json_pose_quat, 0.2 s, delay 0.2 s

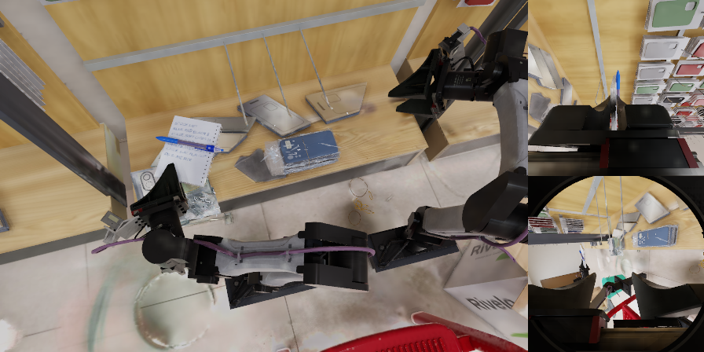R 277 -165 419, 56 69 -47, -6 -53 -85, 74. L 230 355 405, 99 12 0, 0 -1 100, 9. Camera -81 225 1076, 35 -8 -93, -23 -97 0
{"right": {"position": [0.277, -0.165, 0.419], "rotation": [0.457, -0.840, 0.168, -0.241], "gripper": 0.074}, "left": {"position": [0.230, 0.355, 0.405], "rotation": [0.468, 0.471, 0.526, 0.531], "gripper": 0.009}}

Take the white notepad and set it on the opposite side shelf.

{"right": {"position": [0.272, -0.146, 0.424], "rotation": [0.529, -0.794, 0.179, -0.238], "gripper": 0.066}, "left": {"position": [0.245, 0.295, 0.411], "rotation": [0.528, 0.527, 0.468, 0.474], "gripper": 0.000}}
